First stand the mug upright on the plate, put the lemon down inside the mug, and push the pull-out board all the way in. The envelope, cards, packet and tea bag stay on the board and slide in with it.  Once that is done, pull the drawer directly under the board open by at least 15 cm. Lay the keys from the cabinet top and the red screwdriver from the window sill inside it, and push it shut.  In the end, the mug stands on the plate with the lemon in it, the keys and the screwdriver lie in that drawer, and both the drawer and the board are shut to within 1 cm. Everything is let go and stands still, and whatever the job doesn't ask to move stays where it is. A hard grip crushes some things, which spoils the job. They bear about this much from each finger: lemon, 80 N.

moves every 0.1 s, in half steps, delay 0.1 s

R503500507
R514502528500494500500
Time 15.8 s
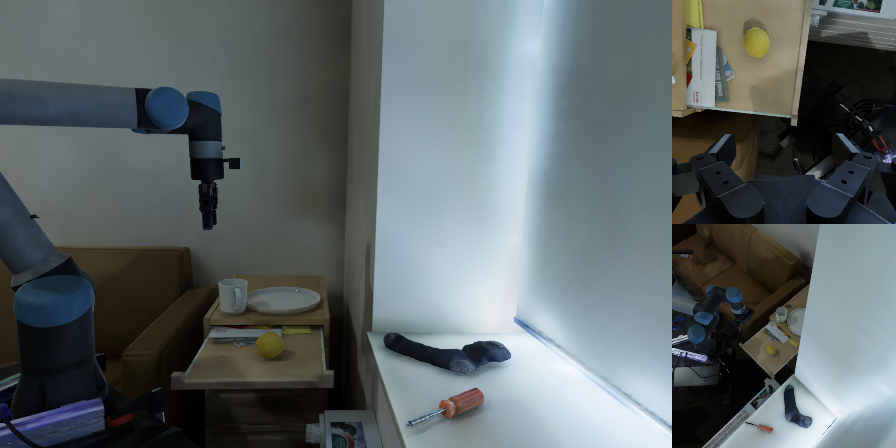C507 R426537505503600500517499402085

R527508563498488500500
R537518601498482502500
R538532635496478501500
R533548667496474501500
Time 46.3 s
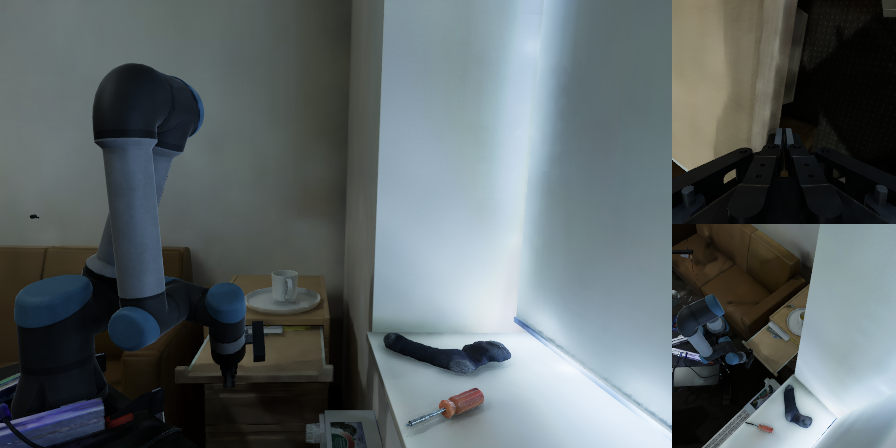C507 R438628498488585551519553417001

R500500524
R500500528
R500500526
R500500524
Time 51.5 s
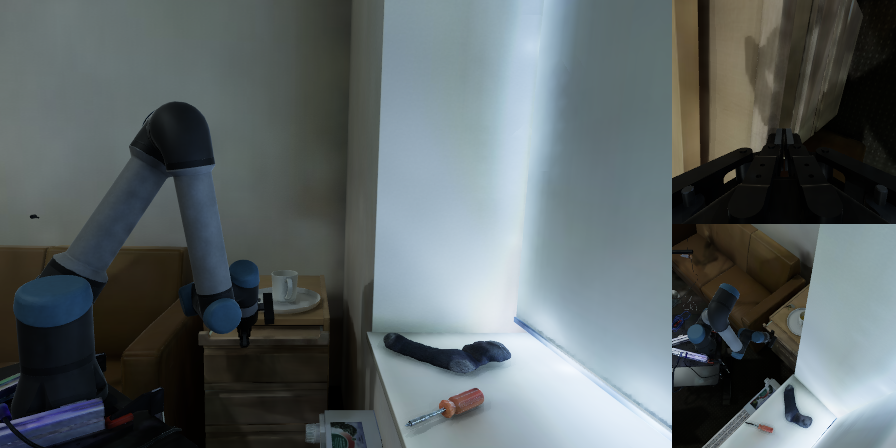C507 R435628553488585552519553417001

R498500528
R498502526
R500500526
R500502528
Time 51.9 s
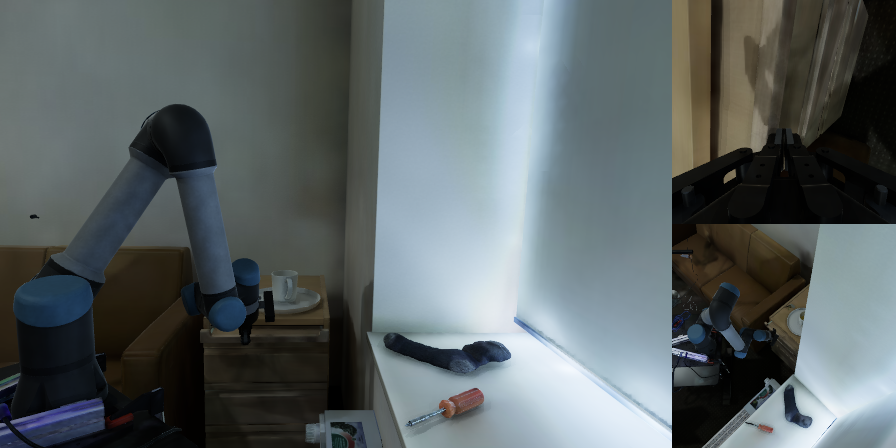C507 R435628556488585552519553417001

R498500526
R498502526
R498502528
R500502526
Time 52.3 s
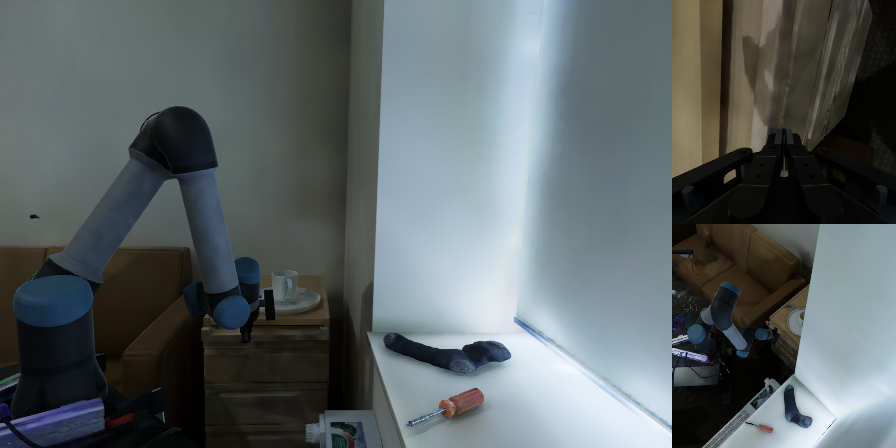C507 R434628561488585552519553417001

R499500518
R500500516
R499500518
R499502518
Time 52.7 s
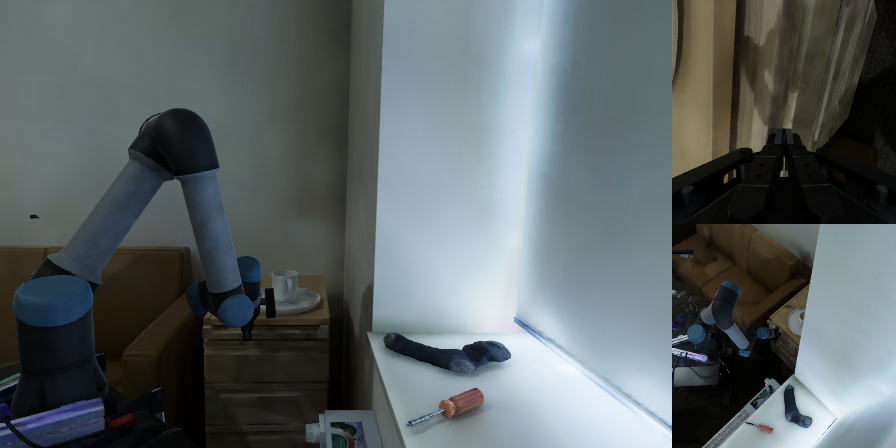C507 R434628564488585552519553417001

R500502514
R498502510
R499500508
R499500508
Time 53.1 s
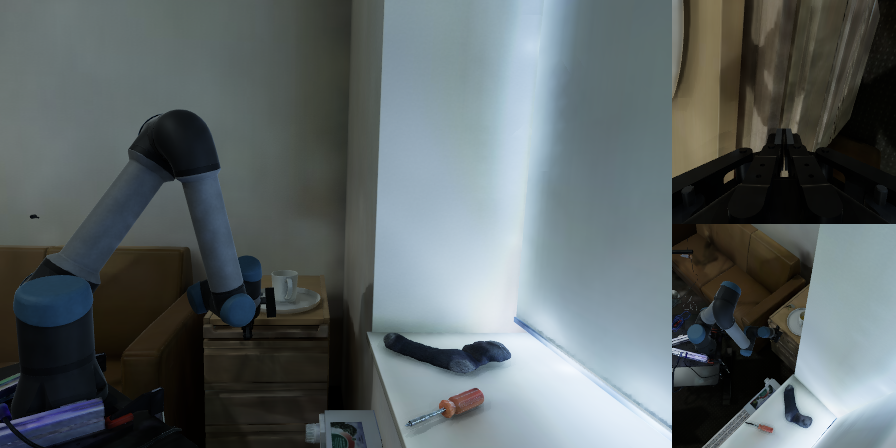C507 R434628565488585552519553417001

R499502506
R499502504
R500488490
R502472476
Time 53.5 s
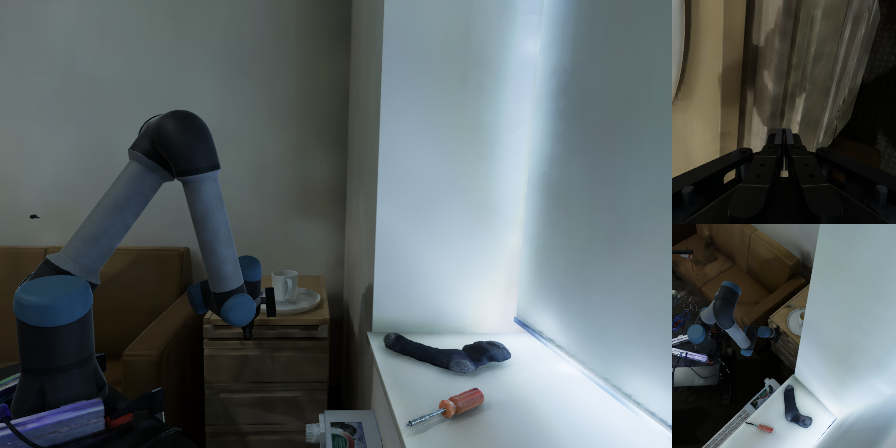C507 R434628565488585551519553417001

R503452456500500500516
R504444446500500500516
R504446448500500500537
R505454456500500500525
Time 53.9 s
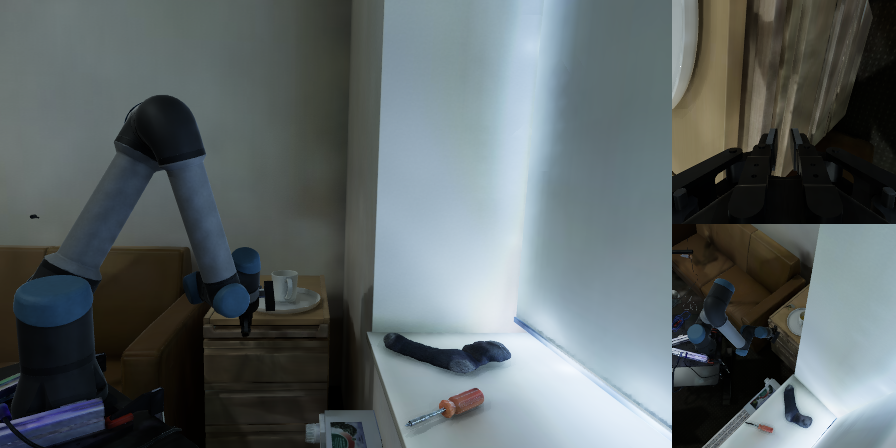C507 R434619557488585551519553417018

R502474476500500500521
R502488488500500500508
hold
hold
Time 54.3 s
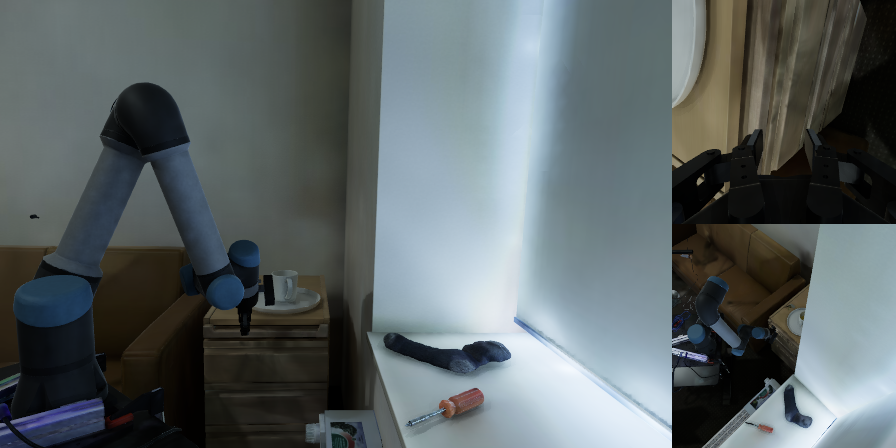C507 R435616554488585551519553417039

hold
R500504502502498502500
R497520508505490507500
R494540515512482512500
R493560521519474519500
R492572525529472523500
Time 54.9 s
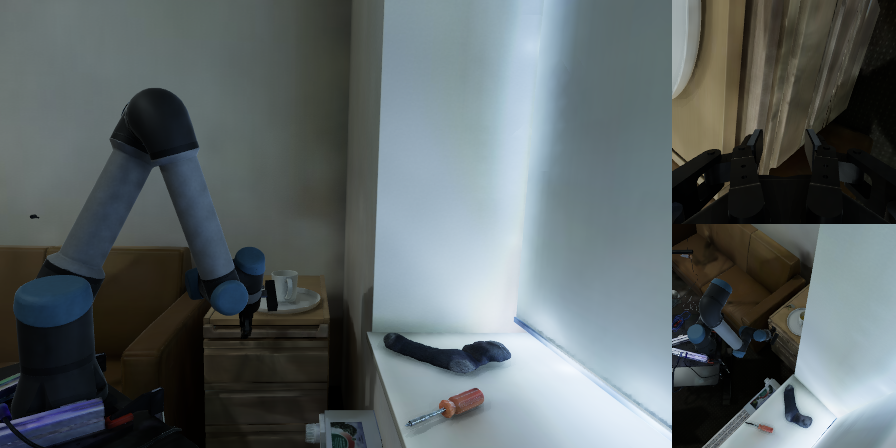C507 R434622556477580555523559423039

R494578527535472524500
R498580526541476522500
R503578523545482521500
R507574517548488519500
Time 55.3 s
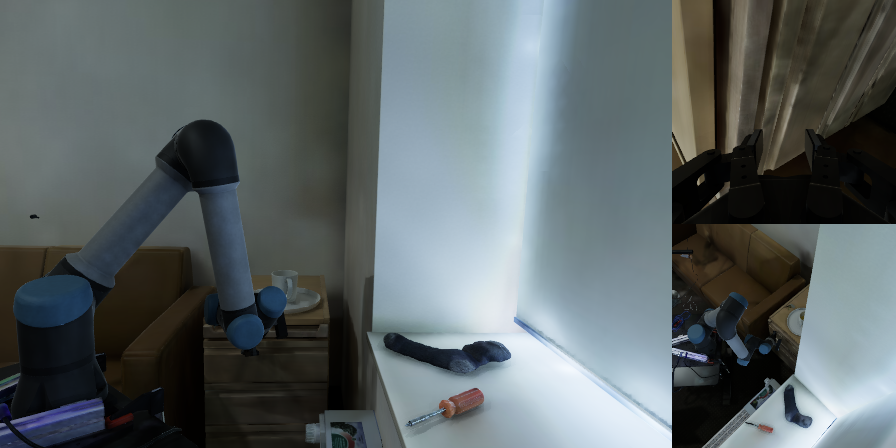C507 R433636561457560567524579444039

R510566512546496515500
R513556508539500510500
R512544504531504507500
R510530502520502503500
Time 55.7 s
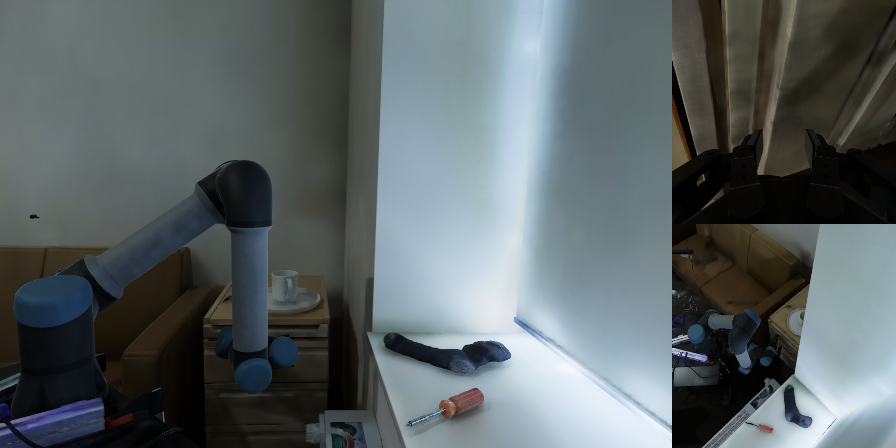C507 R434646563452538579518593467039

R506516501510502502500
R502506500
hold
hold
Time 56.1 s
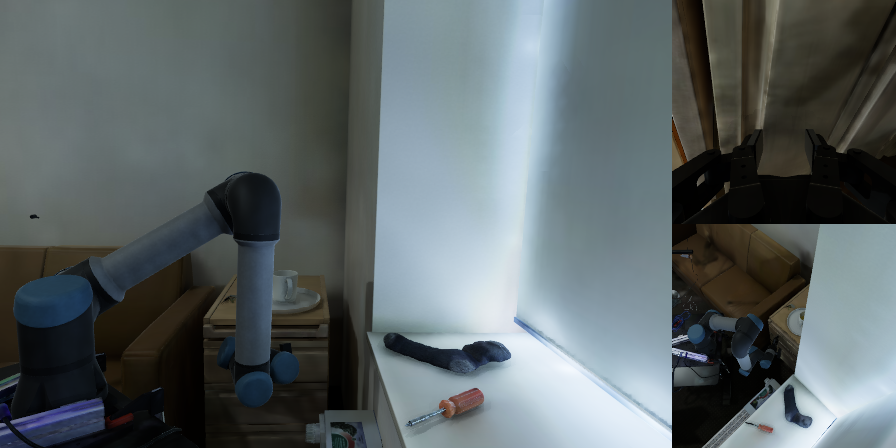C507 R435647563453534581518594471039

hold
R499502504
R499500506
R498500510
R499500506
R499500508
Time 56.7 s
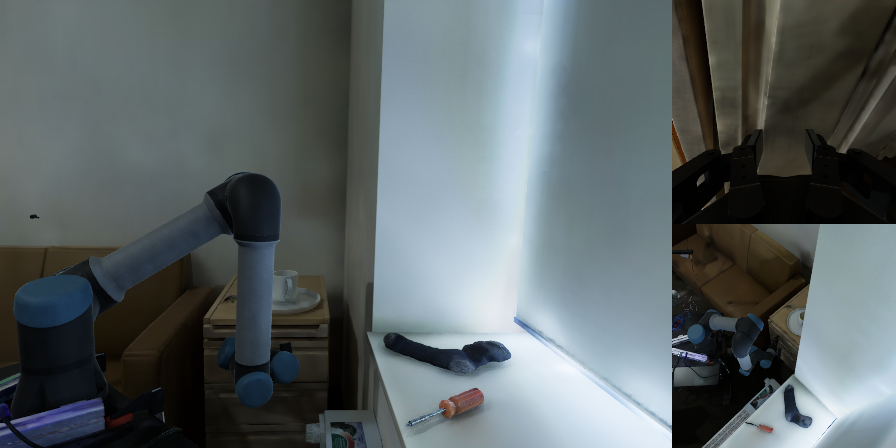C507 R435648564453534581517594471039

R499500508
R499500508
R499500508
R499500506
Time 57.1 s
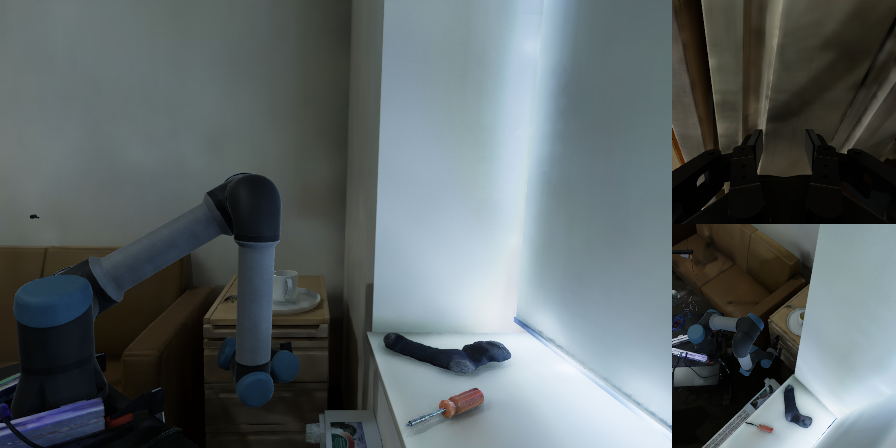C507 R435647565453534581517594471039

R499500508
R497502506
R497502508
R497500508
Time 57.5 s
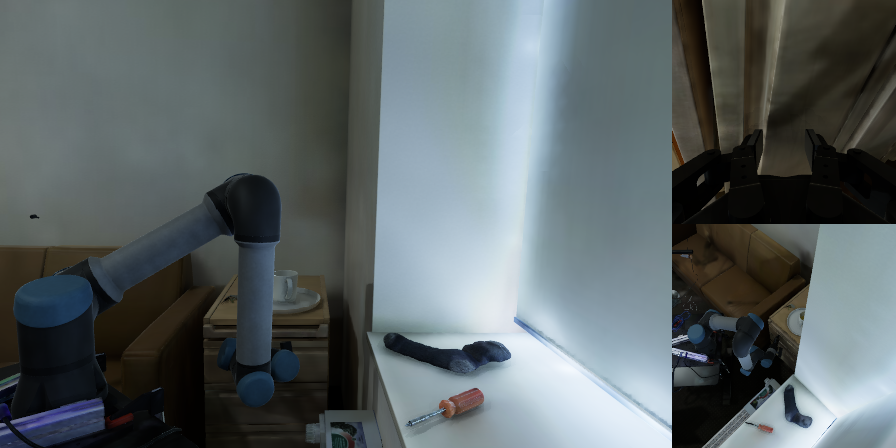C507 R435647565453534581517594471039

R497500506
R497502504
R499504504
R499504504
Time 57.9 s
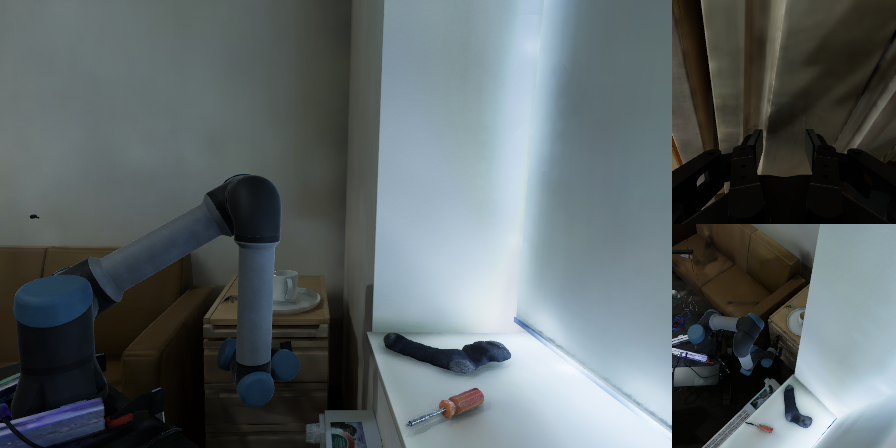C507 R435647566453534581517594471039

R498504502
R498504502
R498504502
R498504502
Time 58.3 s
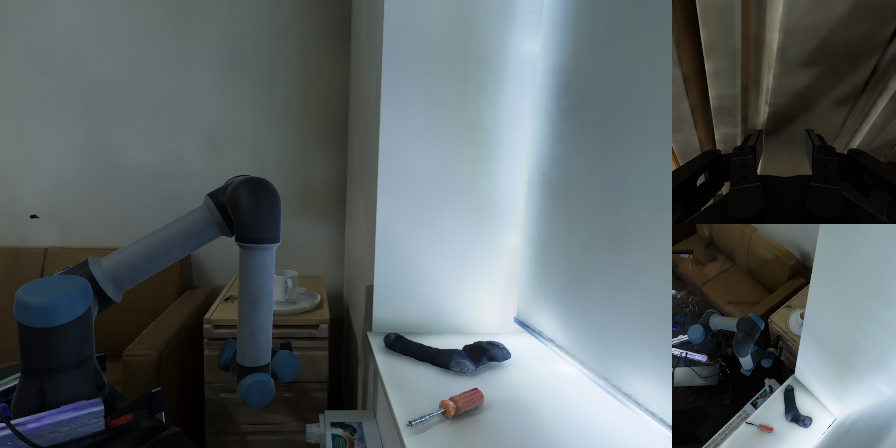C507 R435648566453534581517594471039

R498504500
R498504500
hold
hold
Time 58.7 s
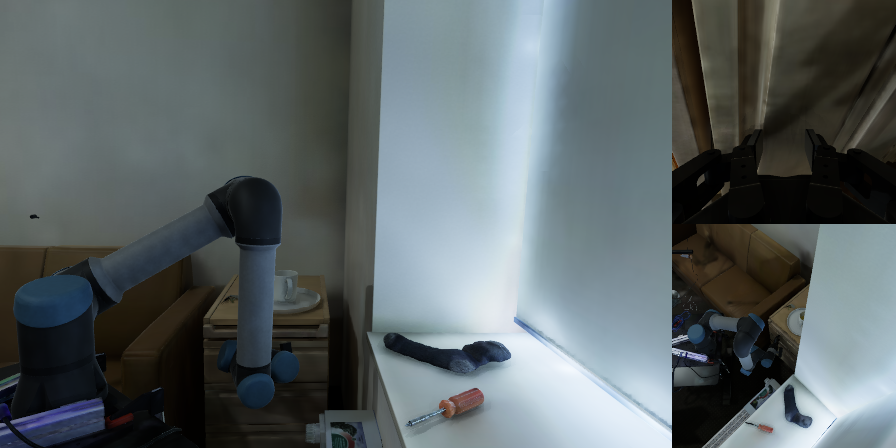C507 R435648566453534581517594471039

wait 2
R500502498
R500504498
R499504494
R500502490
R501502480
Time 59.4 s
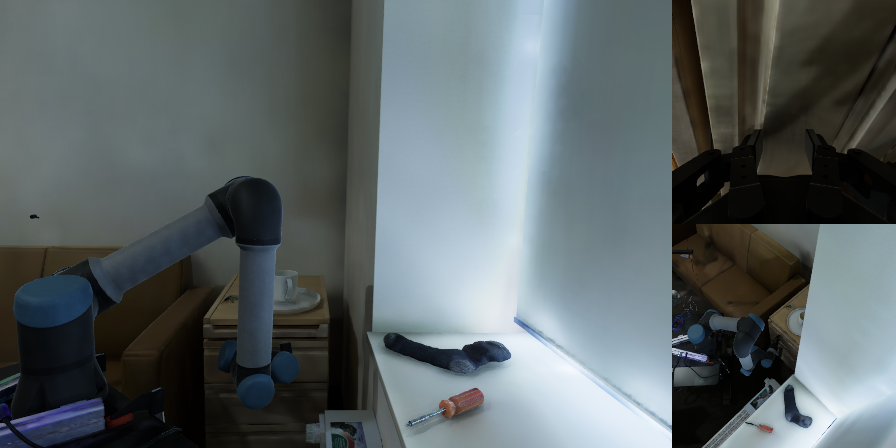C507 R435649566453534582517594471039

R502502472496500499500
R501502466
R501502464
R501502464
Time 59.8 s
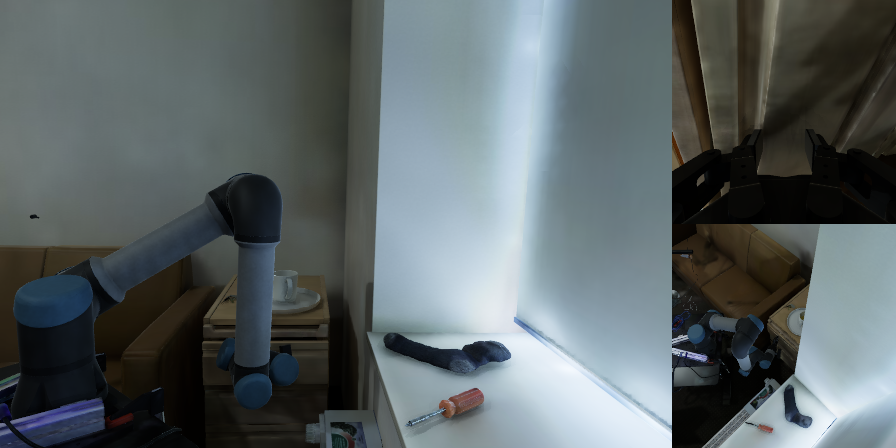C507 R435649561453534581517594470039

R501502464
R501502464496500499500
R502502462
R502502462
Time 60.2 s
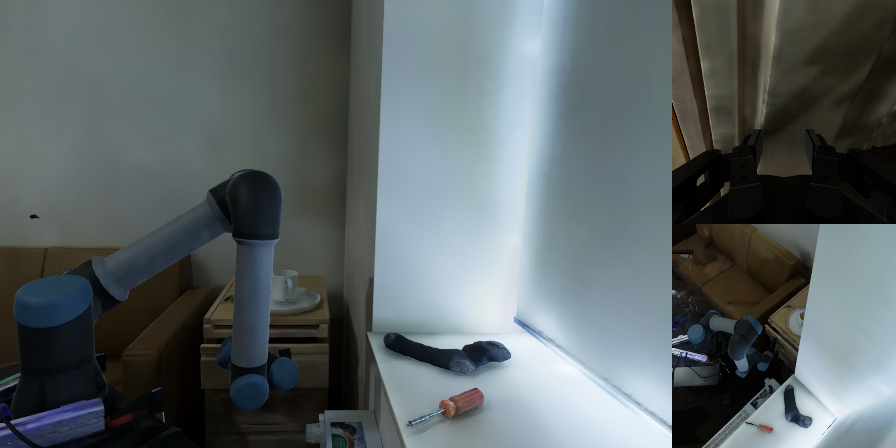C507 R436649555453535581517594469039

R501502464
R501502464496498497500
R501502464
R502502462494498497500
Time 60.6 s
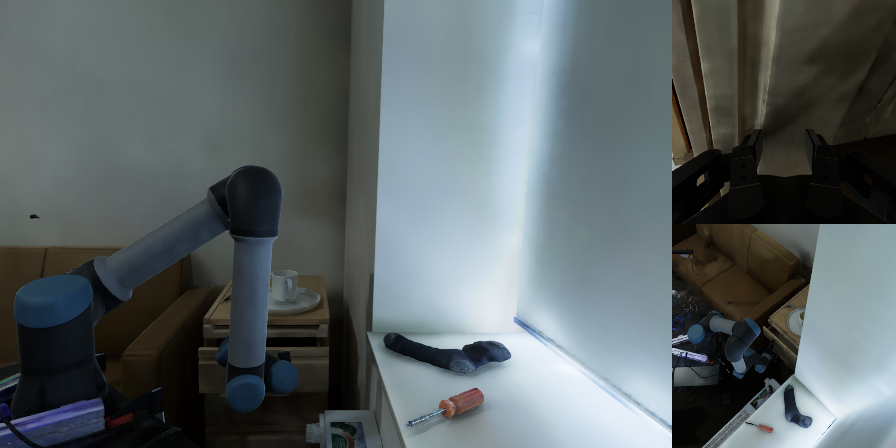C507 R436649549453536581518593469039

R501502464
R502502462494500497500
R501502464
R502502462494500497500
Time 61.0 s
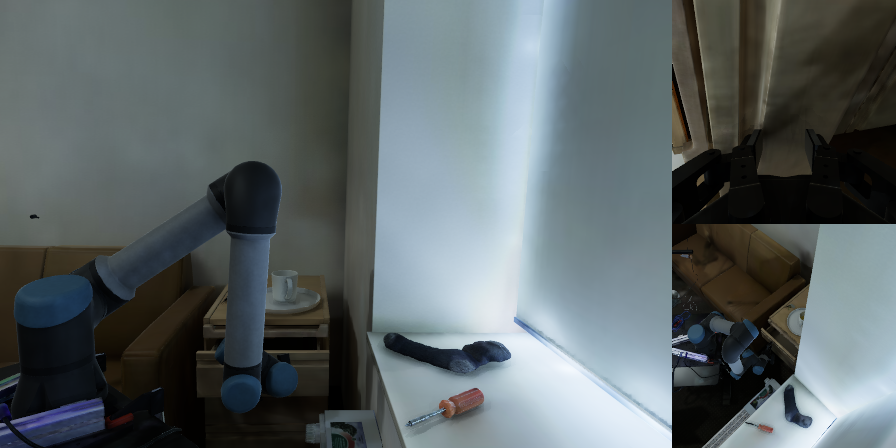C507 R436649543454538580519592467039

R501502464494498497500
R502502462494498497500
R502502462494498497500
R502502462
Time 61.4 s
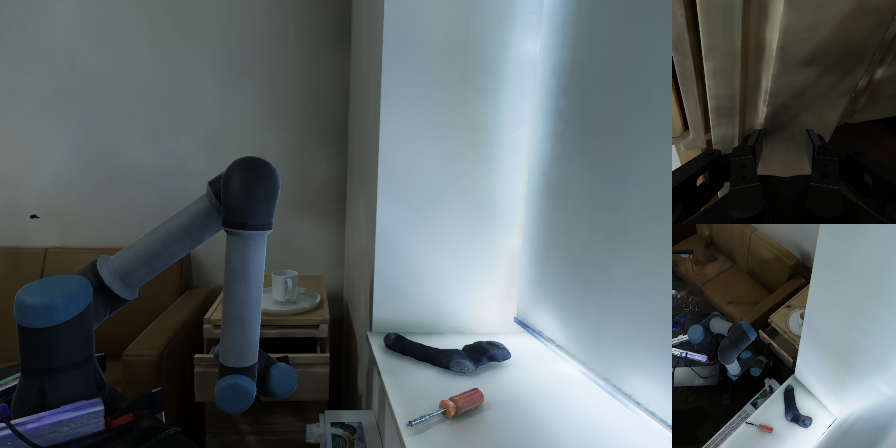C507 R437648537454540579520591465039

R502500462494500497500
R501500464494500497500
R502502462494500497500
R501502464494498497500
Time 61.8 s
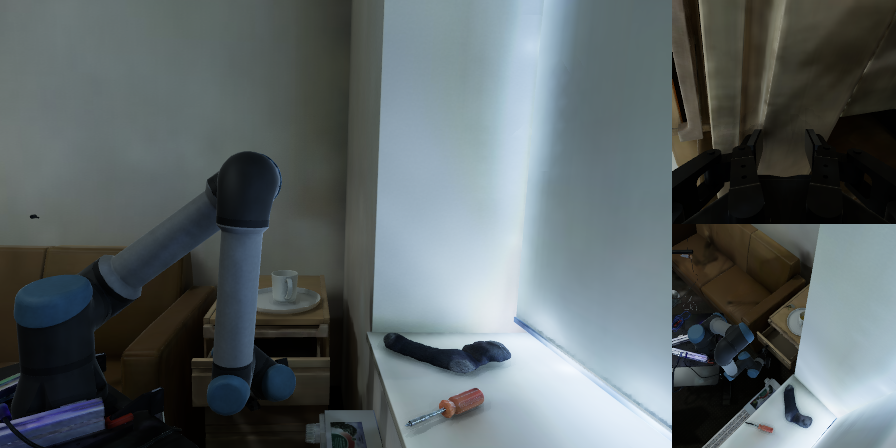C507 R437648531455543578521590463039

R502502462
R501500464494498497500
R502502462
R501502464494500497500
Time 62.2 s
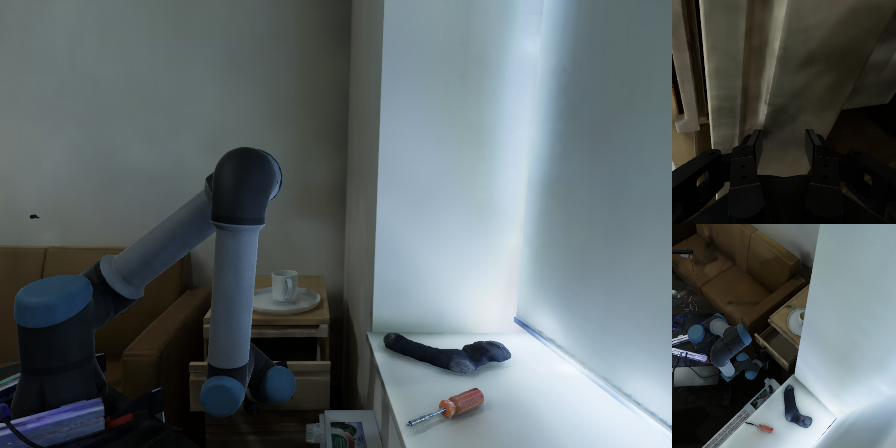C507 R438648525455545577523589461039

R502502462
R503500464494498497500
R502502462494498497500
R501502464494498497500
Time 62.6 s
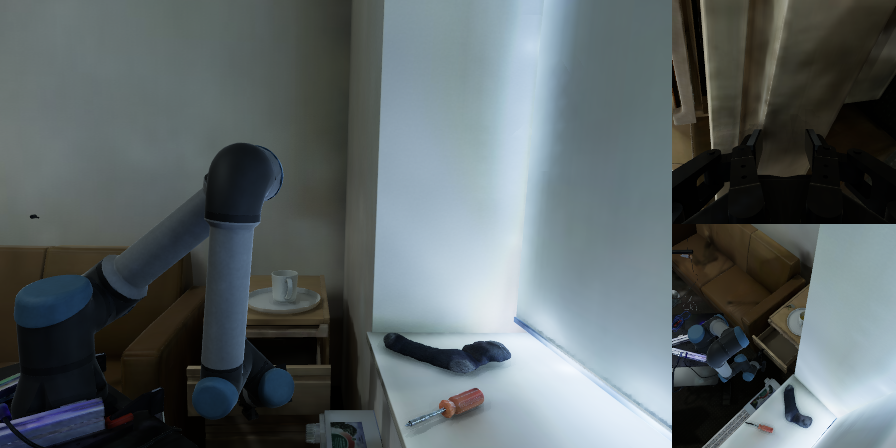C507 R438648519456547576523588459039

R503502464494500497500
R503502470
R502502474
R500498484
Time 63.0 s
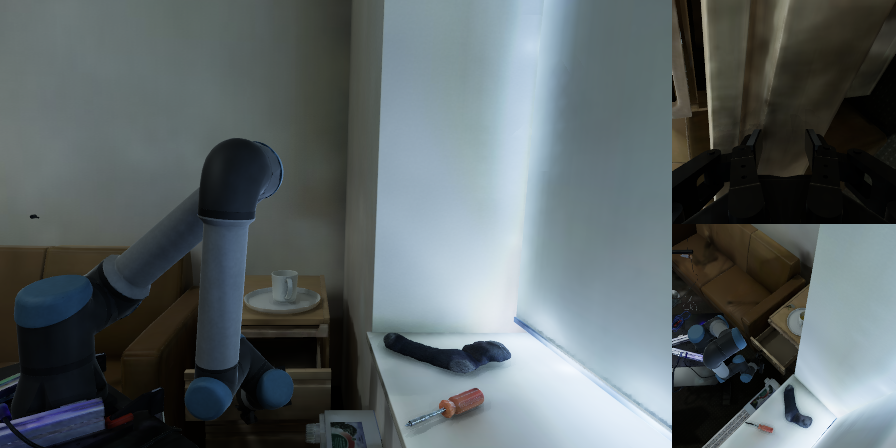C507 R438648514456549576524587457039

R502494488
R502494486
R501496478
R502488476
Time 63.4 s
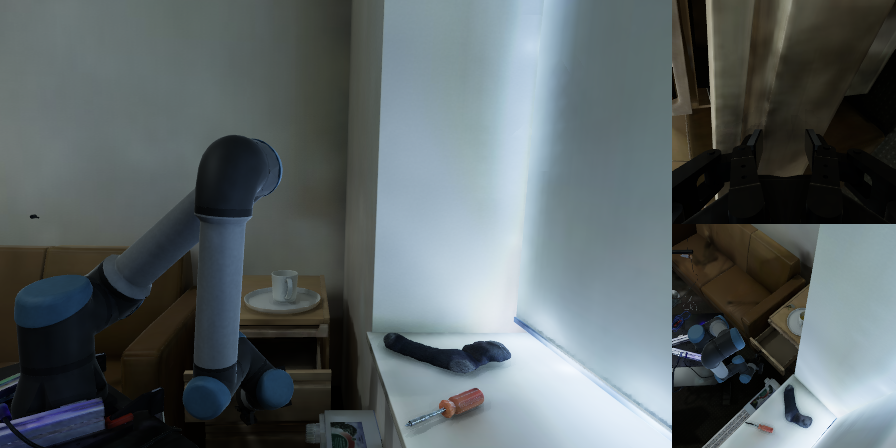C507 R438648512456549575524587457039

R501476480
R502446488
R501424494
R493400509495496493500
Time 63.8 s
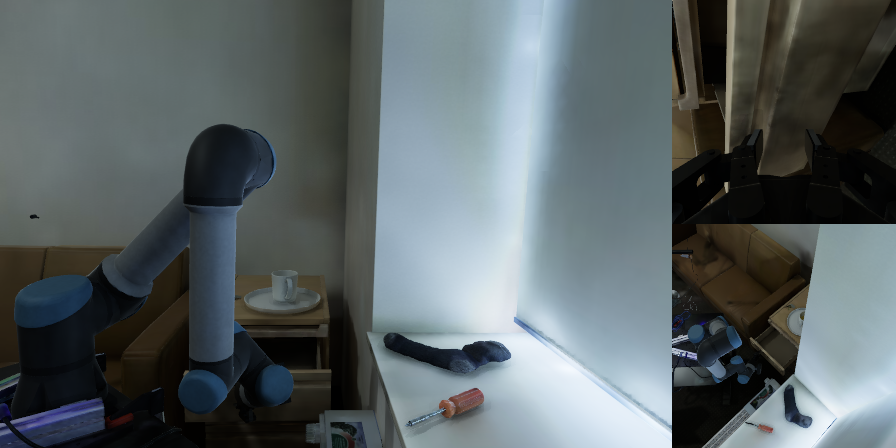C507 R438640510456549575524587457039

R483394522492490489500
R466394539487484480491
R458402550485480478491
R453408558484478475492
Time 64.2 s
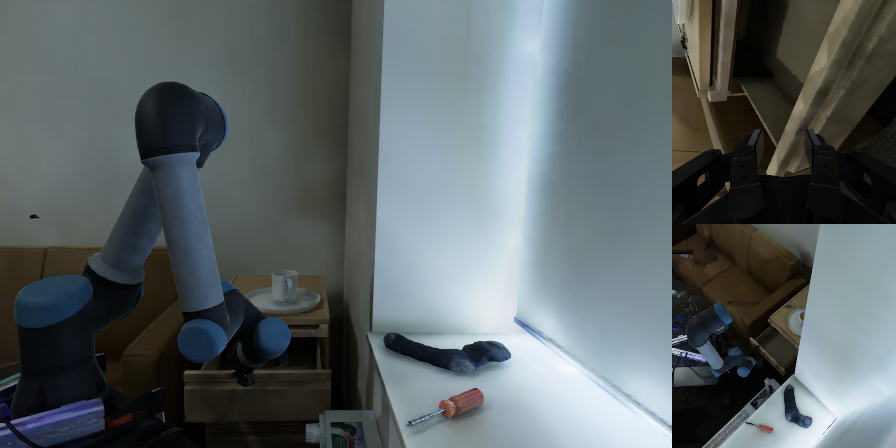C507 R434621516456559568536581454030

R455410558484476475500
R461424547487480480500
R466436537489484482500
R483466520493492491500
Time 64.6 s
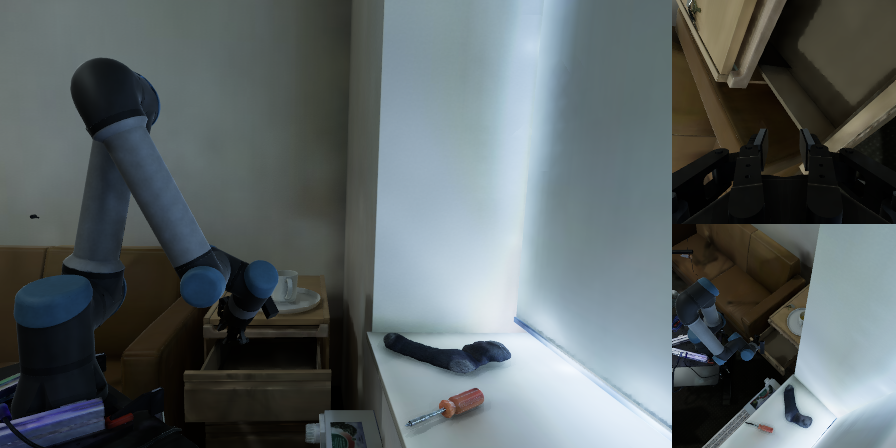C507 R427607524456570557552571453030

R493484509497496495500
hold
hold
hold
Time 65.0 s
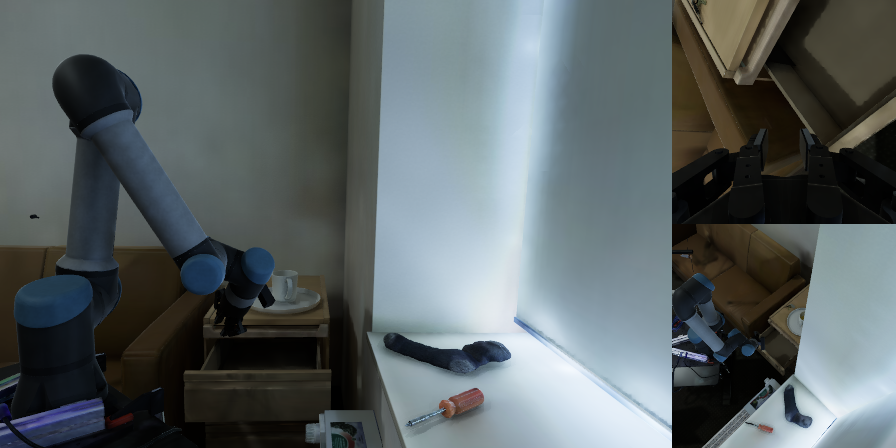C507 R425605526456571555554570453030

hold
R505498505498498498500
R512502516492492497500
R521504534485482494500
R528508557477472490500
R532508584472466484500
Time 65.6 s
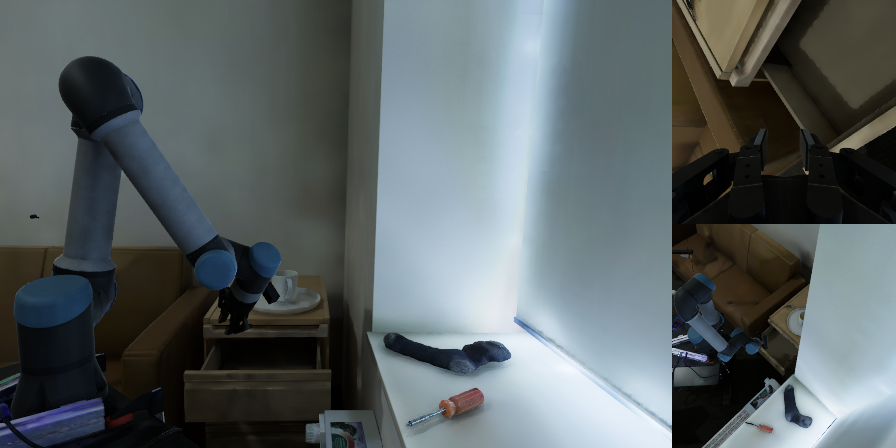C507 R429606531454577545561564453030

R529510614469462479500
R521508643468460473500
R506506671469460467500
R483502694471462461500
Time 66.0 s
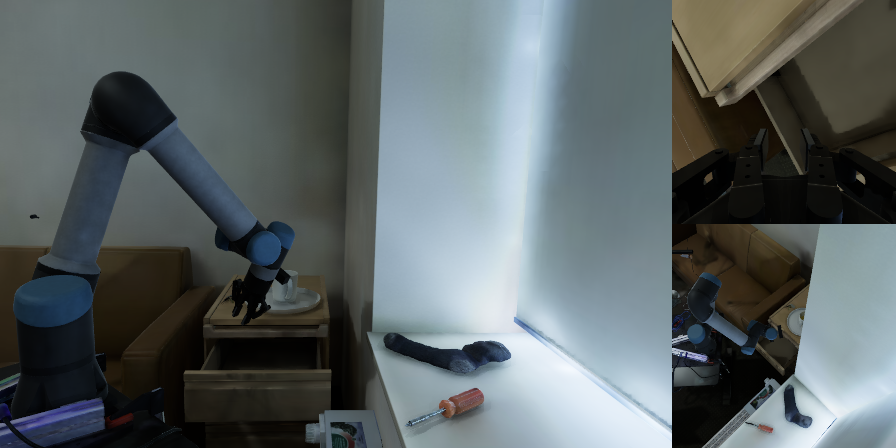C507 R434607555461590518581543460030

R456500708478464460500
R427496711484466459500
R407492702490470462500
R391490682495474465500
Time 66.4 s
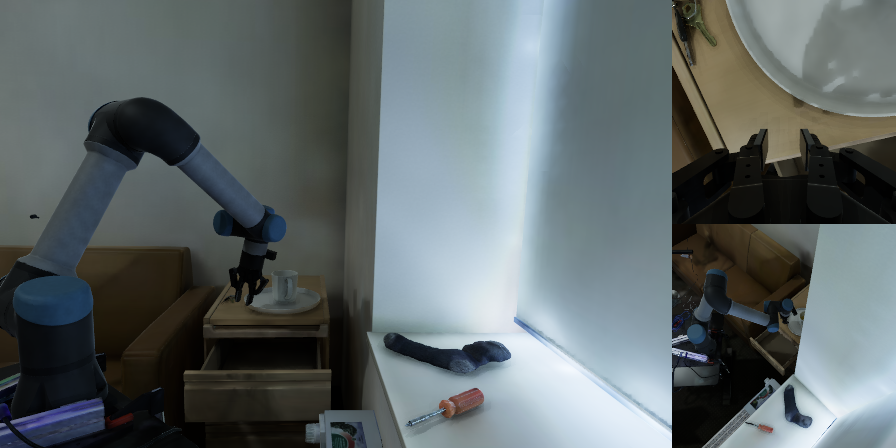C507 R423606593484599501596516475030

R392490650499480469500
R408494611502486476500
R437496567500492486500
R471502530501496494500
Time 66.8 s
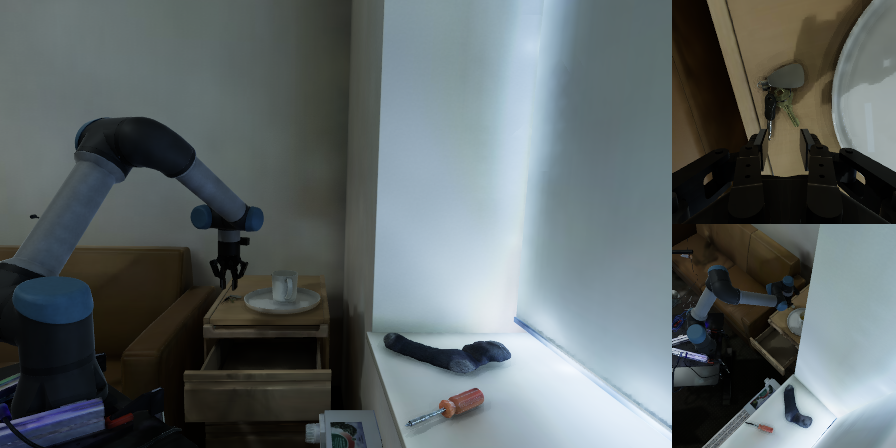C507 R406603615500600500599500485030

R491504507
R498506500
R498504498
R498504498
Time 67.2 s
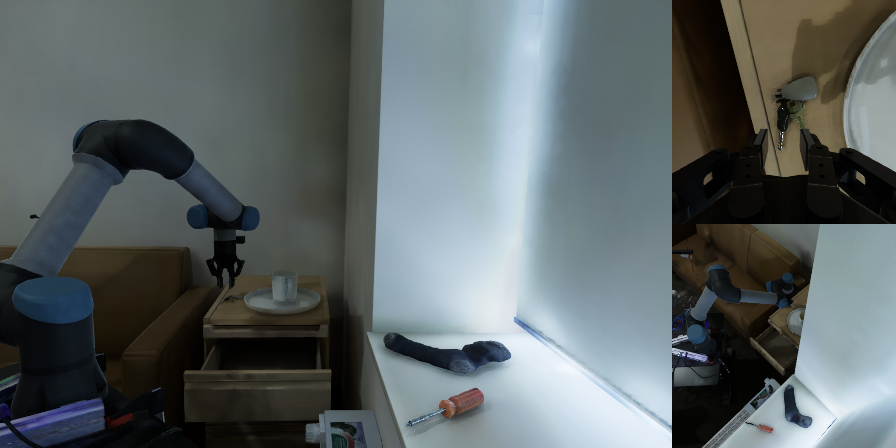C507 R405604616500600500599500486030

R498504498
R498504498
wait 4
R500512500
R500524500
R500534500
R498528498
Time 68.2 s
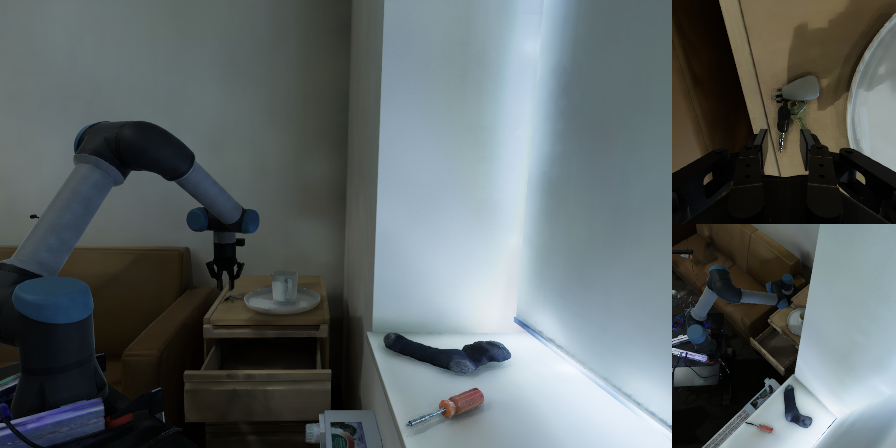C507 R405607616500600500599500486030

R498526498
R500524500
R500524500
R500520500
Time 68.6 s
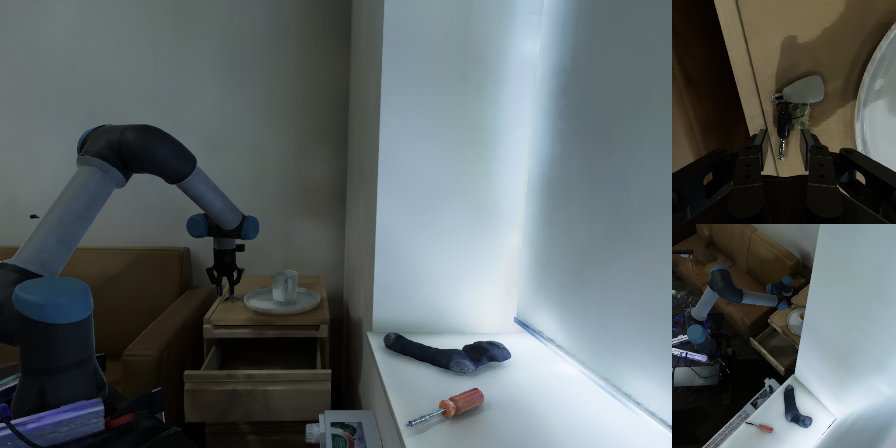C507 R405612616500600500599500486030

R500514500
R500510500
R500506500
hold
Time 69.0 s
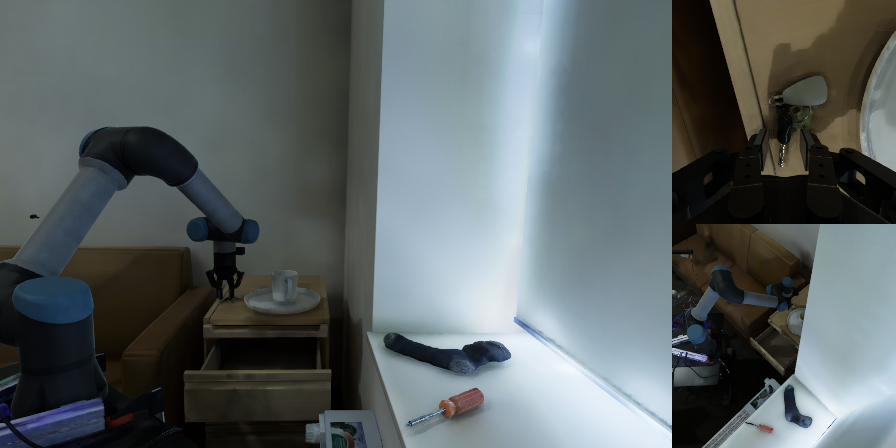C507 R405614616500600500599500486030

R500500500500500500470
R500498500500500500470
R500498500500500500472
R500498500500500500487
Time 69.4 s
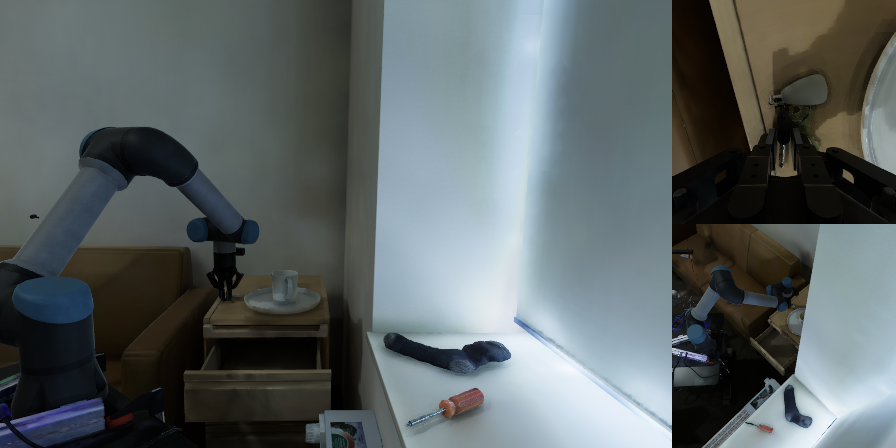C507 R405614616500600500599500486012

R500500500500500500488
R500500500500500500488
R500500500500500500489
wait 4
R500474498
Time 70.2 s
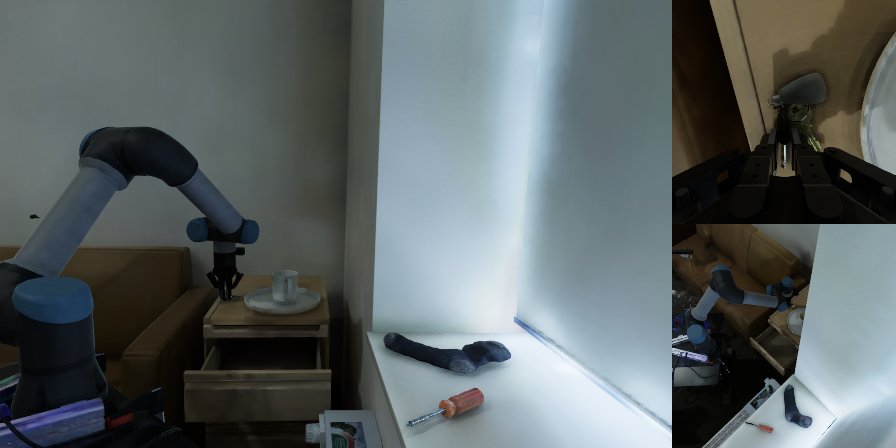C507 R405614616500600500599500486011

R503446496
R507428483500492500490
R510426473500486500490
R510452477500488500490
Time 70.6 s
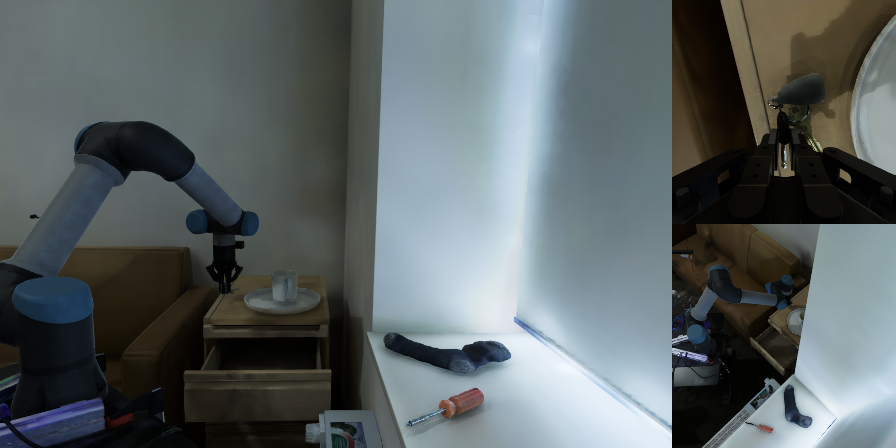C507 R405605613500600499600500490010

R507474491
R506492501
R506492501
R504494501
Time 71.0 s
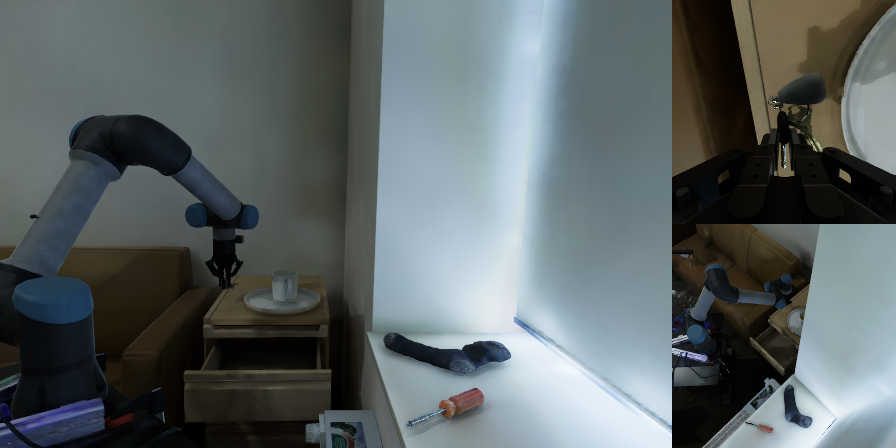C507 R406602612500600499600500492010

R502494502
R502496502
hold
hold
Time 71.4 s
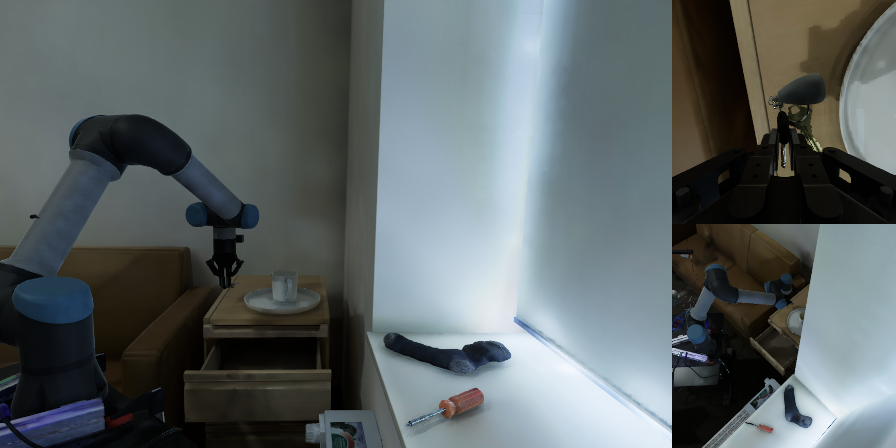C507 R406601612500600499600500492010

hold
R507500491
R528502462
R554506421500498500491
R575510378
R582514345500496500491
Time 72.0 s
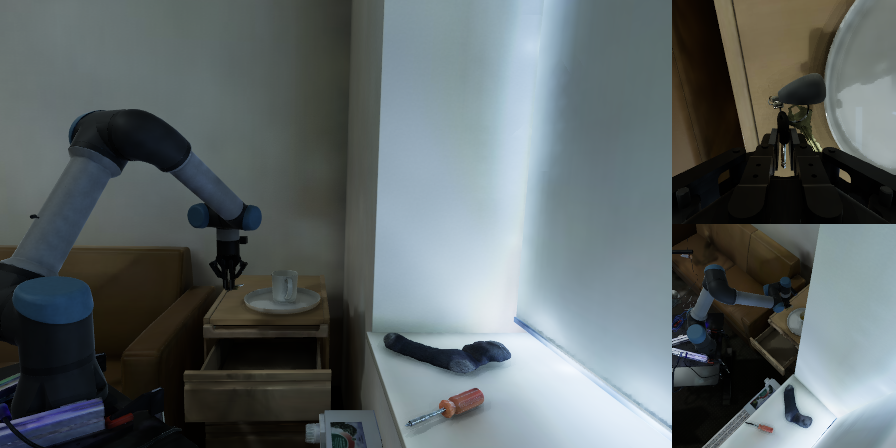C507 R414602601500600500600500493009

R576516317
R562520305500496500491
R542524304
R522524315500496500491
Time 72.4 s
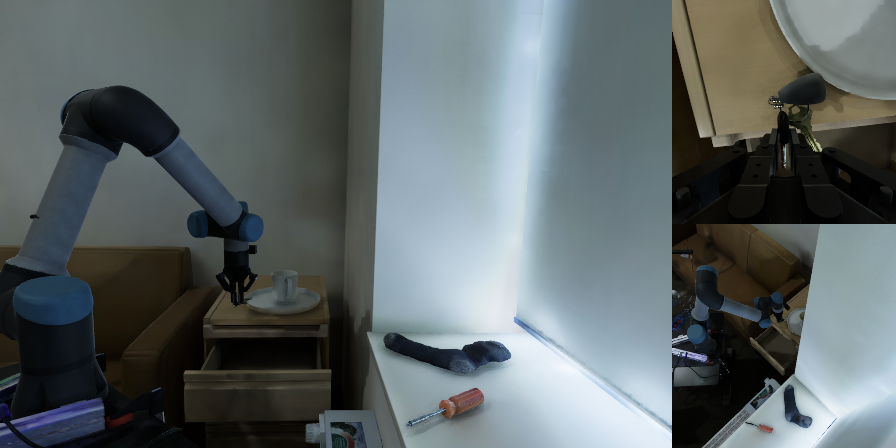C507 R427605567500600500600500495009

R506522339
R497518376
R494514422
R495508465
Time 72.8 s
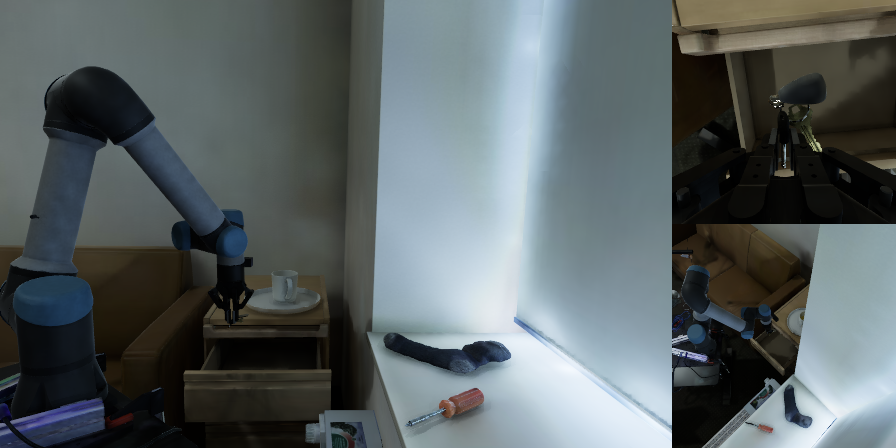C507 R427608543500600500600500496009

R498504490
R498504498
R498504498
R498502498
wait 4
R502514502
R507550507
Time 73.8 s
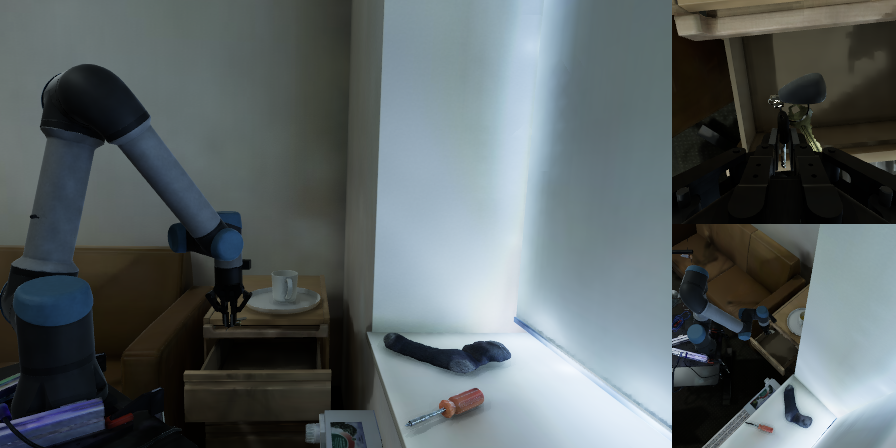C507 R427609541500600500600500496009

R514598514
R514642514
R507666509
R498674498
